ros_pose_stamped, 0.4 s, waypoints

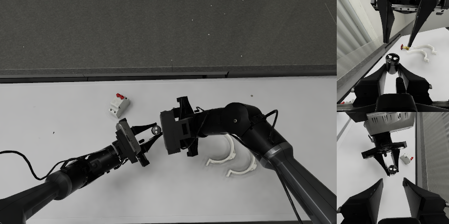R 341 -4 179, 22 59 -78, 90 18 39, 46. L 351 41 128, 56 -80 -21, -81 -48 -34, 27. Camera 143 -10 726, 41 2 -91, 1 -100 -2
right_pose: {position: {x: 0.3411, y: -0.0039, z: 0.1785}, orientation: {x: -0.552, y: -0.764, z: -0.322, w: 0.088}}
right_gripper: {position: 0.0457}
left_pose: {position: {x: 0.3509, y: 0.0408, z: 0.1276}, orientation: {x: 0.614, y: -0.476, z: 0.602, w: 0.188}}
left_gripper: {position: 0.0270}

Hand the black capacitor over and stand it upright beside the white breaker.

right_pose: {position: {x: 0.3299, y: -0.0290, z: 0.2220}, orientation: {x: -0.554, y: -0.766, z: -0.311, w: 0.095}}
right_gripper: {position: 0.0461}
left_pose: {position: {x: 0.4000, y: 0.0894, z: 0.1126}, orientation: {x: 0.713, y: -0.340, z: 0.597, w: 0.138}}
left_gripper: {position: 0.0000}
